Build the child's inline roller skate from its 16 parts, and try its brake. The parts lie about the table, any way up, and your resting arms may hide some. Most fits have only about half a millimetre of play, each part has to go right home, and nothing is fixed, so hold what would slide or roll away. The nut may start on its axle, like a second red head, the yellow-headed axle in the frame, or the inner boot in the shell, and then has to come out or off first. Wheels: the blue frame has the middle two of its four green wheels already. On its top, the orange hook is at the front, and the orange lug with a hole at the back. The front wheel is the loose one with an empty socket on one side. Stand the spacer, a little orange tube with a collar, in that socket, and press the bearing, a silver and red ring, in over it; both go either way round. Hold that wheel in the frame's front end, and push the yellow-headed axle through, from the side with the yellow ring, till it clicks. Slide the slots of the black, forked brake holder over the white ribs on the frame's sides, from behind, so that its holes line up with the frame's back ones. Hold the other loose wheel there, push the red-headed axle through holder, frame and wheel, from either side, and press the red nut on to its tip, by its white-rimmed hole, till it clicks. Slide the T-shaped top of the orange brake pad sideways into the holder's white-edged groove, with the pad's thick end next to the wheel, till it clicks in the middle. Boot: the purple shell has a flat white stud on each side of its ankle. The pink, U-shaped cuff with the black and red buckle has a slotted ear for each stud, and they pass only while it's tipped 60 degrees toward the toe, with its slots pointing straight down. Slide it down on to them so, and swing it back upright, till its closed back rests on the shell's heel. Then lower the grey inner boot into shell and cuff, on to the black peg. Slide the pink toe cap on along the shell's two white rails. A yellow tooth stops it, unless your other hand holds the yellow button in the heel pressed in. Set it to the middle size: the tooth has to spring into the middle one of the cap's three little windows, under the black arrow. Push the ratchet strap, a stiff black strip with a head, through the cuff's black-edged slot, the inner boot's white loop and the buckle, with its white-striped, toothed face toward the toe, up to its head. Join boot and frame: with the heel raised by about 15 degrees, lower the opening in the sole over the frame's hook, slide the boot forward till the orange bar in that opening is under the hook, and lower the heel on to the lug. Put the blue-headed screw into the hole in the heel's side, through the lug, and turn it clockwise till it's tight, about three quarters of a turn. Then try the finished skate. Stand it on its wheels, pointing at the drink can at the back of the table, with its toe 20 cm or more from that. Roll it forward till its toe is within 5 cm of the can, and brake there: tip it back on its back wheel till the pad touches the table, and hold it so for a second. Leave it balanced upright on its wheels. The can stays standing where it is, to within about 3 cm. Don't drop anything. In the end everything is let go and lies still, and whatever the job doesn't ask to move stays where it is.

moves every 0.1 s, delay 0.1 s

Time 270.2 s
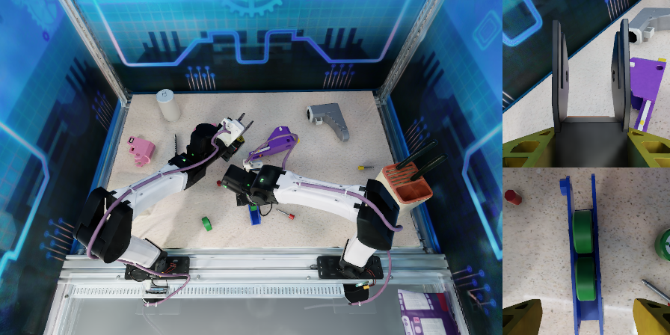C561 R501711342490592539599504516060 L488692388547540579573533440040

R497501503510497497500 L500502499
R498501504509498498500 L499502499
R500502506508500498500 L499502499
R501502506508500499500 L500502499
R501503506507501499500 L499502499
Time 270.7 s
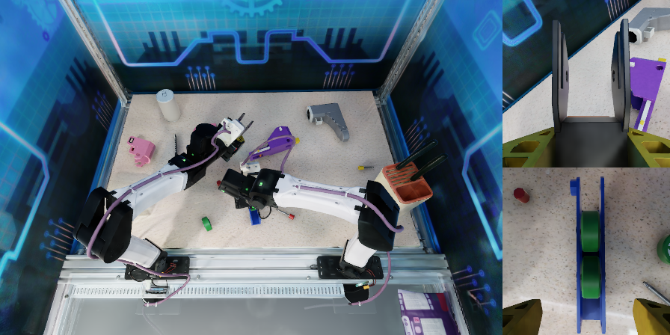C561 R500710341489590541598502520060 L488692388547540579573533440040

R501503505507501499500 L499502499
R500502505506501499500 L499502499
R500501504504501499500 L499502499
R500501503 L499502499
R501501502 L499502499
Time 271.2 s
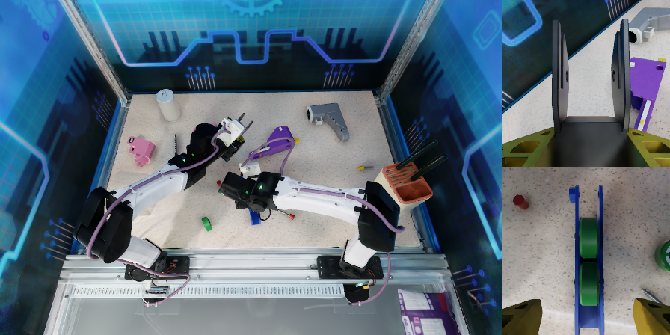C561 R500711342490588546598501520060 L488692388547540579573533440040

R501502500 L499502499
R501503499 L500502499
R501502499 L499502499
R500502499 L500502499
R500502499 L499502499
R500502499 L500502499
R500502499 L500502499
L500502499
L499502499
R500510503500500500494 L499502499
R499519507500500500494
R498527511
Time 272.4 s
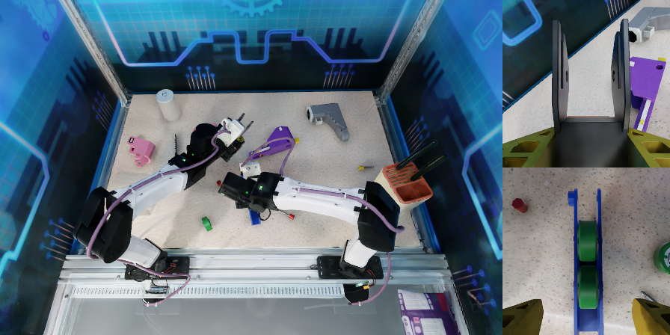C561 R500711343490587547598500520057 L488692388547541579573533440040

R495530514
R494531517
R494530517500499500500
R493521513
R493519511
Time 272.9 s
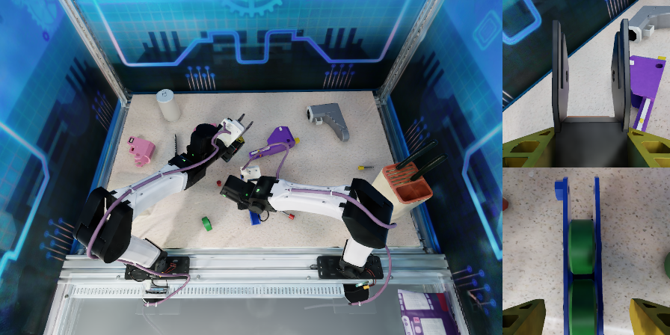C561 R500723347492588548598498519055 L488692388546541578573533440040

R494518510
R496517509
R497517508
R497515507
R497514507
